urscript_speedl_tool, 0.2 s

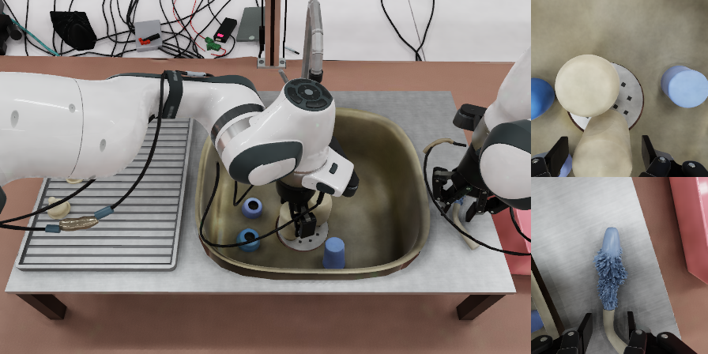R 342 686 390, -1 100 -5, 95 0 -31, 40. L 55 791 437, 0 100 -1, 32 -1 -95, 78. Camera 873, 0 83 56, 100 0 0

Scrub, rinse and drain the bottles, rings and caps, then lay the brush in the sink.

speedl(in_tool([0.002, 0.001, -0.002, 0.00, 0.00, 0.00]), a=5) # right
rq_move(140) # right
speedl(in_tool([-0.002, -0.002, 0.003, 0.00, 0.00, 0.00]), a=5) # left
rq_move(29) # left
